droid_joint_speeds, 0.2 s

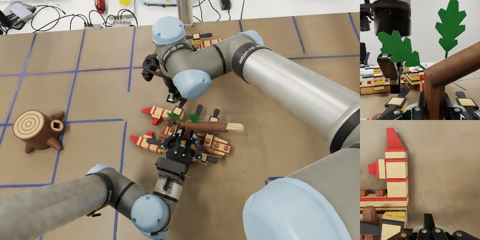R joints 113 -54 81 -117 -90 -47, 587 29 85, 0 0 -100, 94 -34 0, 0. L joints -122 -114 -133 -112 -102 -179, 455 -5 112, 94 -34 1, -34 -94 0, 25. Camera 181 -18 786, 41 5 -91, -2 -100 -7

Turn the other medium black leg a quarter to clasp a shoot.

[0.25, -0.03, -0.17, 0.39, -0.16, 0.25, 1.00, 0.00, 0.00, 0.00, 0.00, 0.00, 0.00, 1.00]
